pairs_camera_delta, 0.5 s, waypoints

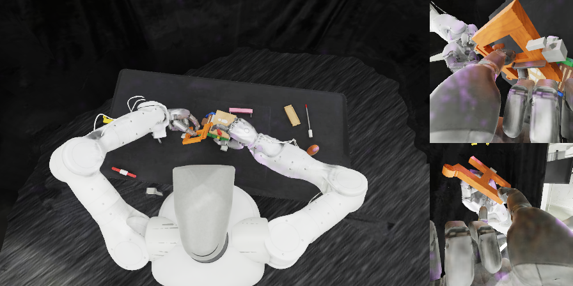R 0 -34 1079, -85 -1 53, 25 88 41, 32, tips -46 -75 199, -44 -115 199, -24 -78 98, -3 -82 92, 18 -87 80. L -78 -46 1117, 61 67 42, 9 -59 80, 13, tips -41 82 193, -42 103 194, -25 75 101, -5 78 96, 15 80 86. Camera 1288, -1 -30 -96

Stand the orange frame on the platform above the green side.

R: position x=-1 y=+6 z=+2 rotation rx=+1.4 ry=+0.6 rz=-1.3 grip=+2 thumb thumb_x=+0 thumb_y=-1 thumb_z=+0 index index_x=+0 index_y=+0 index_z=+0 ring ring_x=+0 ring_y=+0 ring_z=+0 | L: position x=+10 y=+11 z=-4 rotation rx=-1.5 ry=+0.7 rz=-0.4 grip=-13 thumb thumb_x=+0 thumb_y=+0 thumb_z=+0 little little_x=+0 little_y=+0 little_z=+0
